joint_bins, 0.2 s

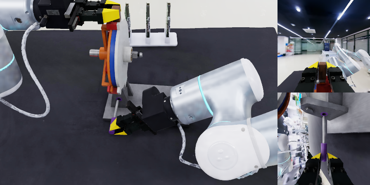R joints 0 -63 17 113 -30 88 42, 551 81 60, 5 86 -50, -8 -50 -86, 15. L joints 42 -55 -53 92 -7 34 97, 689 59 334, -15 -99 3, -99 15 -1, 18. Camera 128 17 686, 66 0 -75, -4 -100 -3

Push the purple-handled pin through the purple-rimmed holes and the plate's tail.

127 128 129 126 128 126 128 0 128 128 128 128 128 128 128 0
